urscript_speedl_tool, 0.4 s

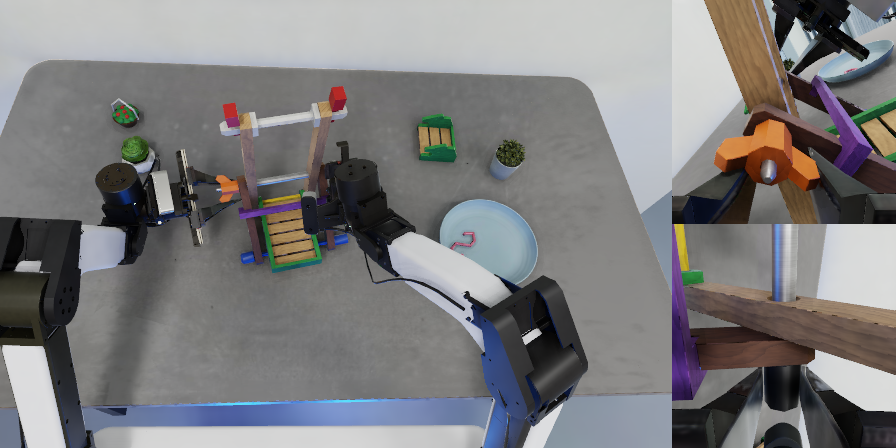R 52 705 495, -23 50 83, -12 -87 49, 21. L -129 722 452, 96 3 27, 23 46 -86, 31. Camera 842, 7 88 48, 100 -8 0

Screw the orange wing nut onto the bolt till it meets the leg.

speedl(in_tool([-0.004, 0.000, 0.000, 0.00, -0.04, 0.00]), a=5) # right
rq_move(255) # right
speedl(in_tool([-0.021, 0.010, 0.003, 0.00, -0.04, -0.10]), a=5) # left
rq_move(132) # left
